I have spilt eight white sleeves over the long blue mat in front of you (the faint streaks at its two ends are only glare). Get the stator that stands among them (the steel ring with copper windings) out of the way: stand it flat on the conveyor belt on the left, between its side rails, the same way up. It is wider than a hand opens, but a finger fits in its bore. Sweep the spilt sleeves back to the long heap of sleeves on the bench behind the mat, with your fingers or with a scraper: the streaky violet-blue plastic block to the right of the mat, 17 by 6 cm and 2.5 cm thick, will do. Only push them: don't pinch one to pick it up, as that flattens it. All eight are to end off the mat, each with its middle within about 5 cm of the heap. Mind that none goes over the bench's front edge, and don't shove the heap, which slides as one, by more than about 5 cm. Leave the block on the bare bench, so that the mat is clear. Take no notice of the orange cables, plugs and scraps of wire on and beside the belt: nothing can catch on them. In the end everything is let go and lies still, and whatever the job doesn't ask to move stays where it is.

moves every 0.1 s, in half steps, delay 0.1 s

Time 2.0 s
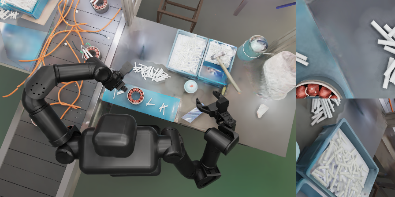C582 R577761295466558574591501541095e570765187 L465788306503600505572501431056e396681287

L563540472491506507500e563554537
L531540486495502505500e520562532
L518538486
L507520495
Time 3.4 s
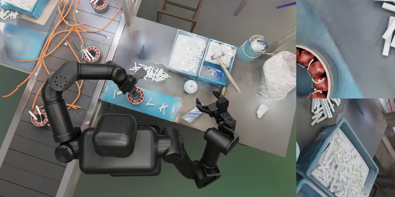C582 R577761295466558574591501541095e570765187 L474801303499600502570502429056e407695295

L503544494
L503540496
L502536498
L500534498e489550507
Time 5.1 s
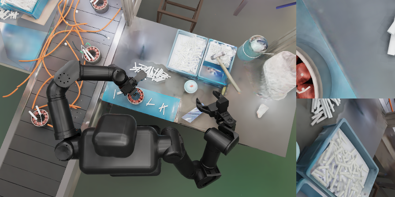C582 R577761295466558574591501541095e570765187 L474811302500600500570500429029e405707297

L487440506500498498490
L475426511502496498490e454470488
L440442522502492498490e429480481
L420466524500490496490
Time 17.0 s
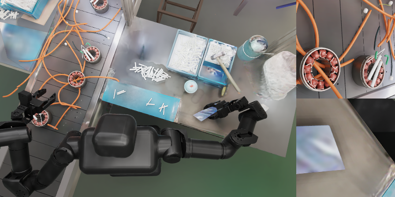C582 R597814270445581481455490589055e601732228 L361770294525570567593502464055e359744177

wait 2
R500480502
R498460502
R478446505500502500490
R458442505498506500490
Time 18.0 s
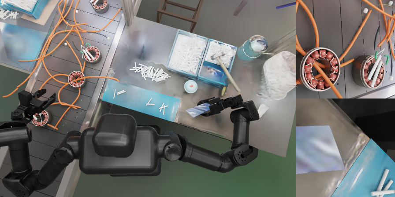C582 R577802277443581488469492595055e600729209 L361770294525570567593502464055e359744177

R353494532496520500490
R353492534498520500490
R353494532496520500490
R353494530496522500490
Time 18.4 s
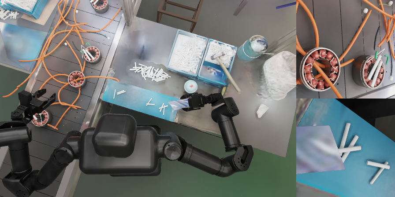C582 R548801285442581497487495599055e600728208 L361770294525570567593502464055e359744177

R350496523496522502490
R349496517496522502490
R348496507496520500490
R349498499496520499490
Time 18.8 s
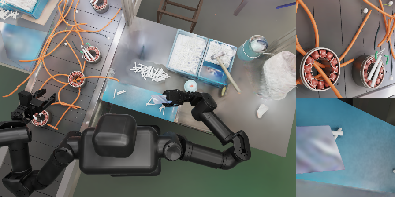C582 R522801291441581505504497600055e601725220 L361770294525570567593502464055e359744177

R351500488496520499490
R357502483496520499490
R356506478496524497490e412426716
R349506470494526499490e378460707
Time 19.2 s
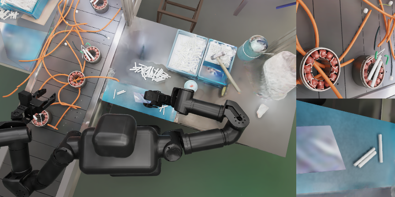C582 R490800290443581515524499597055e593713259 L361770294525570567593502464055e359744177

R344508463494526499490e356500685
R348508458496522499490
R362506461496520500490
R375504465496520502490
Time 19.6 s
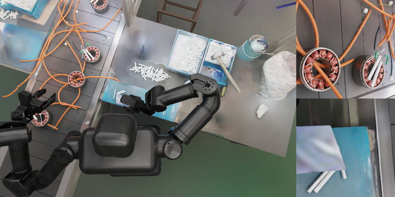C582 R463801284447582522540501592055e569712288 L361770294525570567593502464055e359744177

R402508474496516502490
R423510479496512502490
R459530495498508500490
R480546500
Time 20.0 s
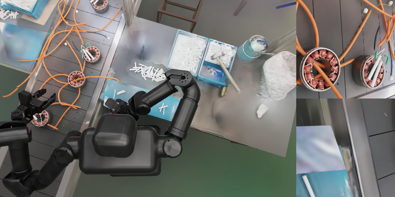C582 R444804279449582526549503587055e548722299 L361770294525570567593502464055e359744177

R499548504
R502540500
R502522500e505522495
R500508500e506514497
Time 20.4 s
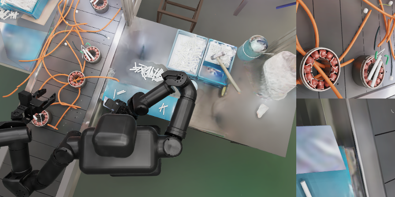C582 R444811280449582526550503587055e545727299 L361770294525570567593502464055e359744177

R498500502
hold
hold
hold
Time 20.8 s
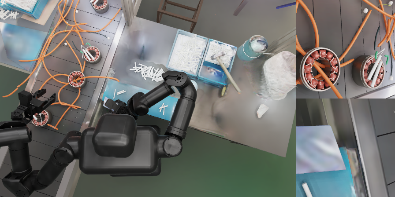C582 R444812280449582526550503587055e546728298 L361770294525570567593502464055e359744177

hold
R508500513500502502507
R515502526
R525504539
R530504551
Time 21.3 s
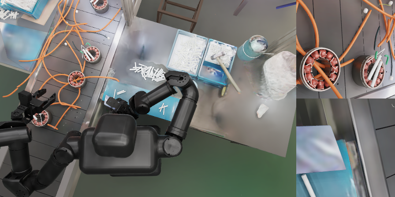C582 R446812283448582526551504586055e549727297 L361770294525570567593502464055e359744177

R536502560
R538502564
R538502566
R538502566
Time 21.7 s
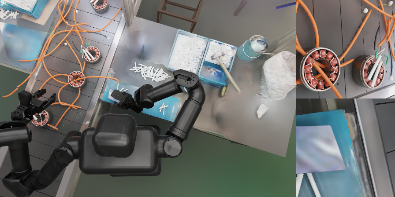C582 R452812294448582526550504586055e557722295 L361770294525570567593502464055e359744177

R540502566
R540502566
R540502566
R538502566500500496500
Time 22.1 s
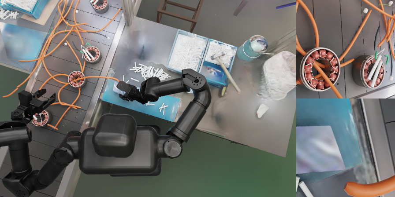C582 R461813308448582526550504586055e564718292 L361770294525570567593502464055e359744177

R538502566
R541504570e521494487
R500500500500500500500
R500500500500500500500
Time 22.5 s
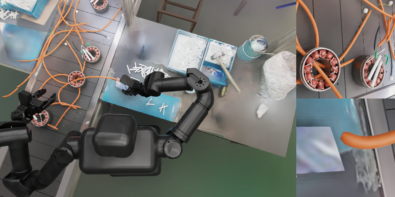C582 R466812319451582529553501585055e566716291 L361770294525570567593502464055e359744177

R477500459491488505500
R505502505
hold
hold
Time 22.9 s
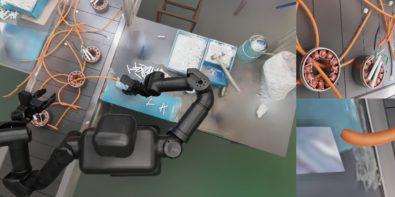C582 R463812313448582523548506588055e566716291 L361770294525570567593502464055e359744177

hold
hold
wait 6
R495486489
R487472477502500500500
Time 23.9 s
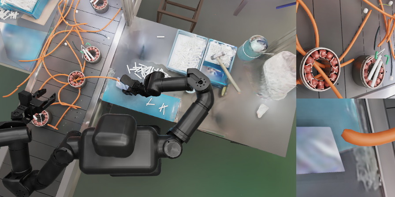C582 R463812312448582523548506588054e566715291 L361770294525570567593502464055e359744177

R487454459504498500500
R489444445504496500500
R522460431502488500500
R551478425502482500500
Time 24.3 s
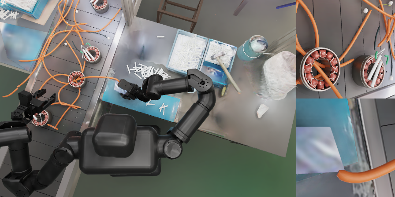C582 R462804304448582524546504589054e569713289 L361770294525570567593502464055e359744177

R588494413500478500500
R601496401498472500500
R610500398498472498500
R608498398500474500500
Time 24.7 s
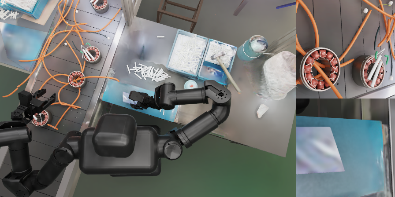C582 R483802284444582513526503596054e589714266 L361770294525570567593502464055e359744177

R608498396498474500500
R604498396498476500500
R593496406498478502500
R601498401498478500500e462498212
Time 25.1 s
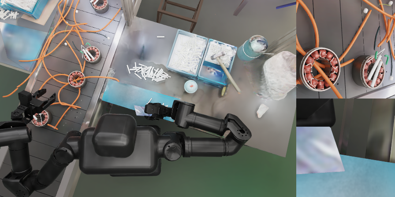C582 R499802269442581504510502599054e602721229 L361770294525570567593502464055e359744177

R603508407495480495500e450456272
R600522413493484491500e451438347
R553540457491494495500
R519552492490498497500
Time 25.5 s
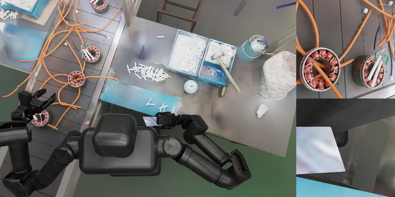C582 R514803254442582496498504600054e596719194 L361770294525570567593502464055e359744177

R504548500492500499500
R502536502
R500520514
R499506528
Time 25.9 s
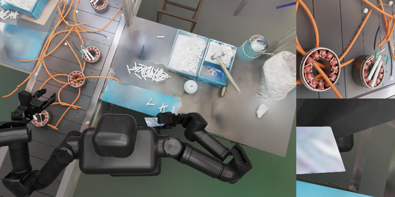C582 R516812255443582492497508600054e599720202 L361770294525570567593502464055e359744177

R499502542
R500502550
R500502550
R502502546
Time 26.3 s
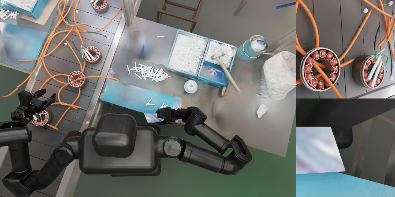C582 R515812263443581492497508600055e601722211 L361770294525570567593502464055e359744177

R503502540
R503504538
R503504524
R503504510
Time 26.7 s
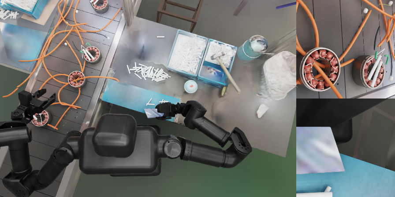C582 R515812270443582492497508600055e602723218 L361770294525570567593502464055e359744177

hold
hold
hold
R500502516
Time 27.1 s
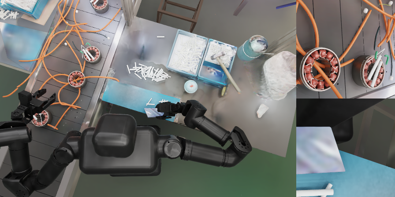C582 R515812270443582492497508600054e603723219 L361770294525570567593502464055e359744177

R500504530
R499504542
R502502548
R502500548
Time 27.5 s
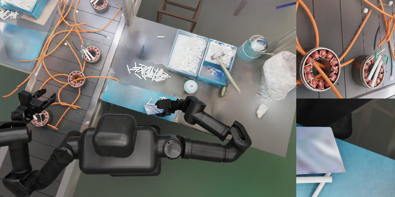C582 R515813276443581491497509600055e603722227 L361770294525570567593502464055e359744177

R502500550
R502500552
R502500552
R502500548
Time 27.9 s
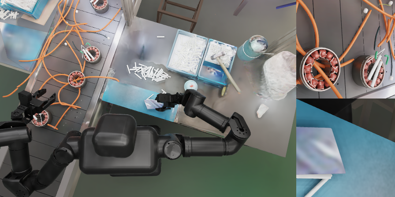C582 R515813285443581491497509600055e602721237 L361770294525570567593502464055e359744177

R502500548
R502500548
R502500548
R502500546
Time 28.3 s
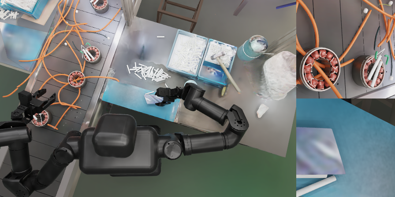C582 R514813293443582491497509600055e601719245 L361770294525570567593502464055e359744177

R501500544502500502500
R501500544
R501502542
R499502544
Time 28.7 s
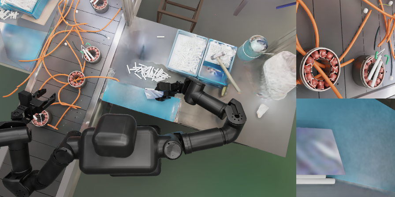C582 R514813302442581492497508600055e599718252 L361770294525570567593502464055e359744177

R499502542
R499502538
R498502534
R498494514
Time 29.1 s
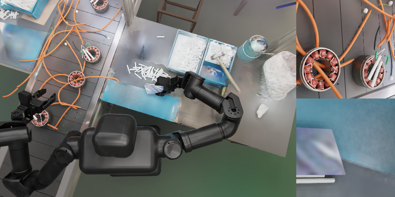C582 R514814309442581492497508600055e597717257 L361770294525570567593502464055e359744177

R498486496502500498500
R497466472504500500500
R493448459506500501500
R491448459
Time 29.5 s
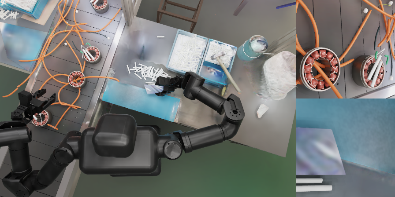C582 R515808305443582494498506600055e598717253 L361770294525570567593502464055e359744177

R490454465506498501500
R494472483
R495488495
hold
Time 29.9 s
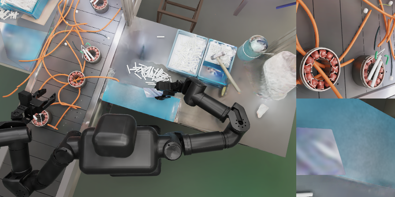C582 R513803301443582496497503600055e601717246 L361770294525570567593502464055e359744177

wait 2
R492494517500510500500
R486492532500522500500
R471486562500542500500
R462484583500556500500
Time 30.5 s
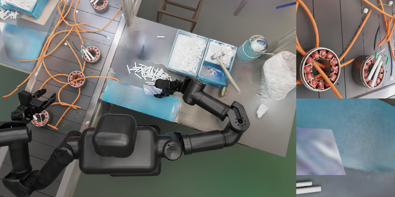C582 R510802308442582505516504599055e599715251 L361770294525570567593502464055e359744177

R459482596502562498500
R464484599502564498500
R466486599500564500500
R470490600500564500500
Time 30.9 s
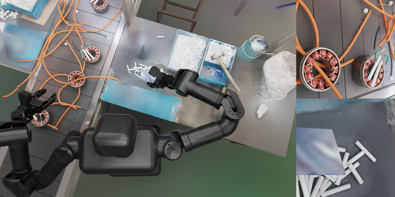C582 R503798325450582529554504584055e593712263 L361770294525570567593502464055e359744177

R474496602500566500500
R479498603500566500500
R485504603500566500500
R488504602500566500500
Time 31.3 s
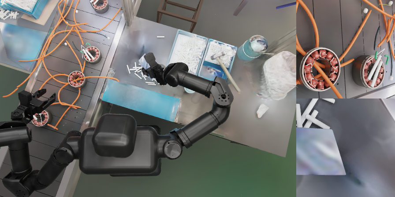C582 R498797349473582550590503543055e581714279 L361770294525570567593502464055e359744177

R492510602500566500500
R495510603500568500500
R496512601500568500500
R497512603502566500500
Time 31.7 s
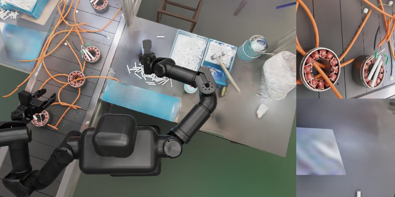C582 R498799370500582557600503496055e565719291 L361770294525570567593502464055e359744177

R498522585500554502500
R500532566500544504500
R506550535500526504500
R503562512503510506500
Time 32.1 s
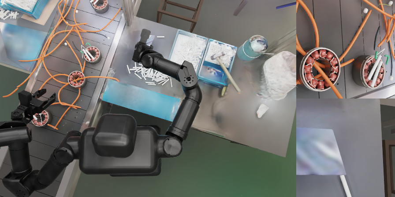C582 R497803383515582556595505468055e551725297 L361770294525570567593502464055e359744177

R506556499
R503544496
R500522500500500502522
R502510500500500502522
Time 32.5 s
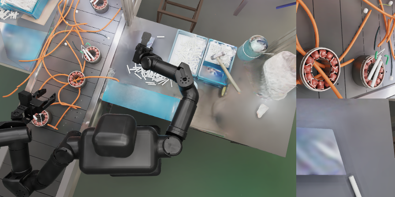C582 R497812383514581556594508465056e549730297 L361770294525570567593502464055e359744177

R504504500500500500518
R502502500500500500507
hold
hold
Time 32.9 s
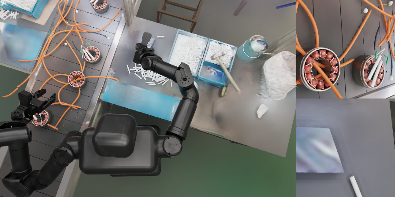C582 R497813384514581556593508465076e549731297 L361770294525570567593502464055e359744177

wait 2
R494502483503498496500
R488504467509498491500
R477510444514496486500
R473512431518494482500
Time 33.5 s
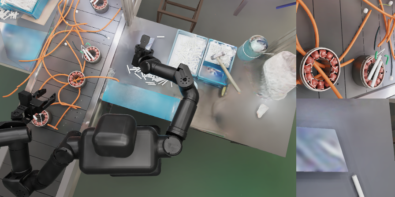C582 R496812380517577561594506466076e549732297 L361770294525570567593502464055e359744177

R474514437512494486500
R478514450509494491500
R491504477505498493500
R494506487
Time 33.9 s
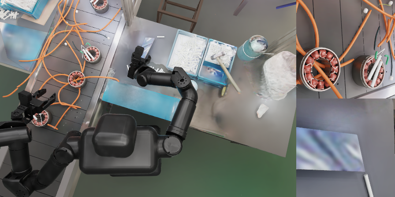C582 R492814369522569569595500470076e548736296 L361770294525570567593502464055e359744177

hold
hold
hold
R497500504500512500492
R493500509500524500492
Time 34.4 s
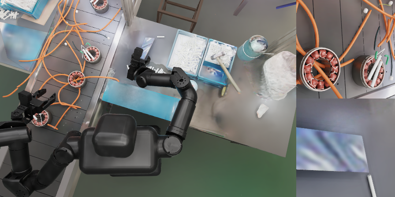C582 R492814369525569568594499467075e547736296 L361770294525570567593502464055e359744177

R489500507500516502460
R497500504500504502460
R504502501498500500460
R502502500498500500460
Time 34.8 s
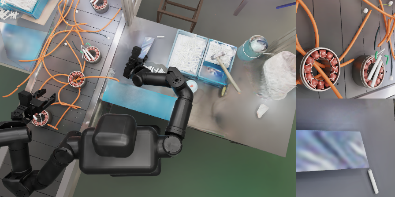C582 R491814370528569566592500461048e543738297 L361770294525570567593502464055e359744177

R500500500500500500460
R500500500500502500460
R502490502
R503478506502500500490
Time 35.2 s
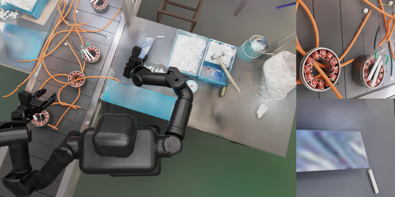C582 R491814370529570566592500460048e543737297 L361770294525570567593502464055e359744177

R505460511506500497490
R504448516508500497490
R502454514508500499490e501462510
R503464510506500499490e499464508
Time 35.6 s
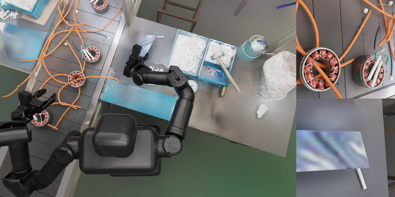C582 R492807372530567568591500460048e544735297 L361770294525570567593502464055e359744177

R500480504
R498490502
hold
hold
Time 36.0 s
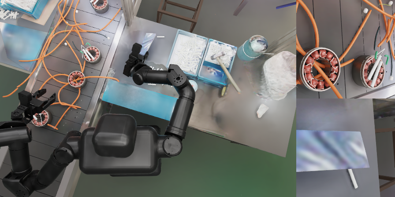C582 R492804373530566569592500460048e544731298 L361770294525570567593502464055e359744177

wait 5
R510500513
R521502526500498500490
R547500555500498500490
R566500574500496500490
